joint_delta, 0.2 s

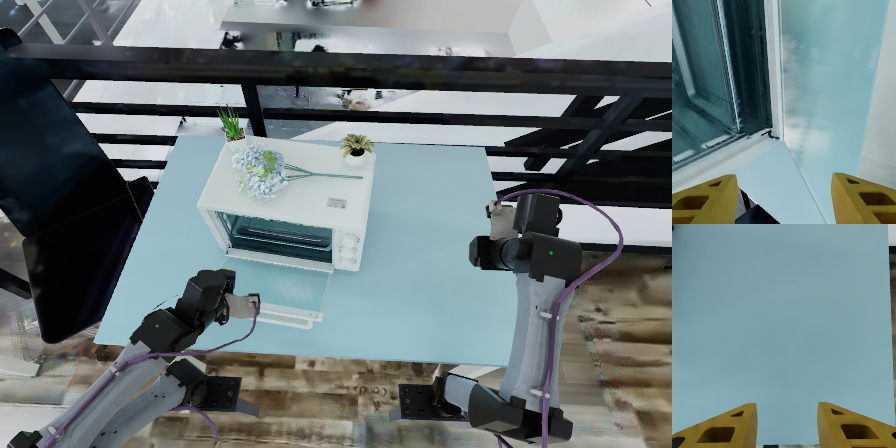R joints -13 76 97 -83 -6 -11, 271 -353 314, 48 -1 -88, -1 -100 0, 26. L joints -30 43 38 -42 -16 75, 226 230 170, 70 -10 -71, -70 11 -71, 44. Camera -83 -32 979, 53 1 -85, 4 -100 1

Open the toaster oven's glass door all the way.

R500500500500500500499 L475454445517471469500
